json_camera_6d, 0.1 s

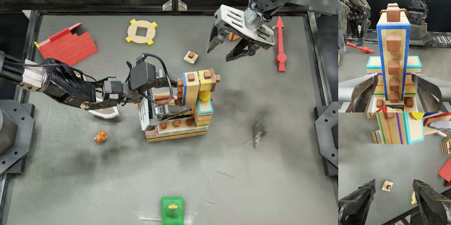R 119 -142 787, -50 39 77, -86 -26 -43, 53. L 37 -37 753, 95 -1 30, 13 92 -37, 50. Camera 839, 0 -38 -92
{"right": {"position": [0.119, -0.142, 0.787], "rotation": [-0.034, 0.882, -0.470, -0.864, -0.262, -0.430], "gripper": 0.053}, "left": {"position": [0.037, -0.037, 0.753], "rotation": [0.273, -0.395, -0.877, 0.131, 0.918, -0.373], "gripper": 0.050}}

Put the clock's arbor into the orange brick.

{"right": {"position": [0.113, -0.150, 0.795], "rotation": [0.075, 0.920, -0.385, -0.877, -0.123, -0.465], "gripper": 0.054}, "left": {"position": [0.038, -0.038, 0.753], "rotation": [0.288, -0.396, -0.872, 0.128, 0.918, -0.375], "gripper": 0.050}}
